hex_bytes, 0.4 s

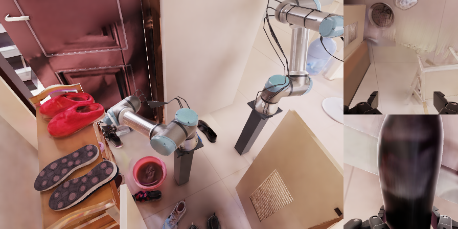R -541 1472 973, 19 96 -18, 68 0 73, 68. L 838 533 550, 20 88 -44, 90 1 44, 88. Camera 1522, 0 76 65, 100 0 0

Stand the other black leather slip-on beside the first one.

7CD7F8658800800800AE6800800800800800800000
